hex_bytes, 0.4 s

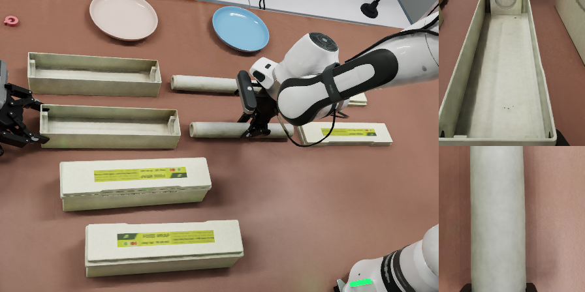R 358 865 644, -15 99 -3, -20 0 98, 42. L -135 861 546, 85 50 16, 18 0 -98, 81. Camera 892, 27 80 53, 95 -32 0

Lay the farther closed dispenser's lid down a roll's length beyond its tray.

8177EE76B8047EC80E0108088017678038007F4000
